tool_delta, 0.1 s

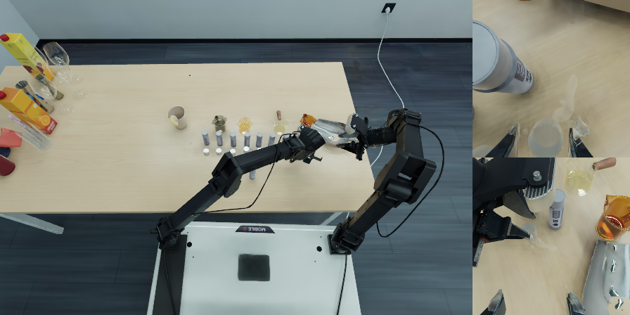R 378 807 493, -70 66 28, 37 0 93, 44. L 253 923 512, 25 84 49, 89 0 -45, 36. Camera 957, -1 88 47, 100 1 0

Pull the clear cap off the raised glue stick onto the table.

R497498500502499502499 L517499460500501500501
